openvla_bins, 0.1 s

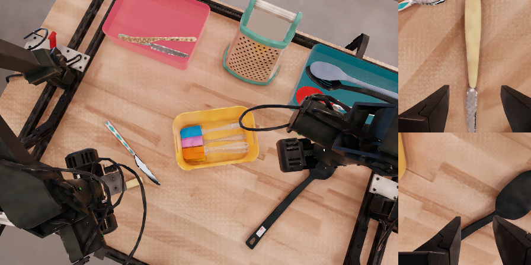R 240 48 549, 1 16 99, 99 -11 1, 24. L -226 136 599, 0 16 99, 32 94 -15, 41. Camera 700, 0 -17 -99

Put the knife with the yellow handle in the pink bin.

128 128 128 128 128 128 77 128 131 140 128 128 127 128
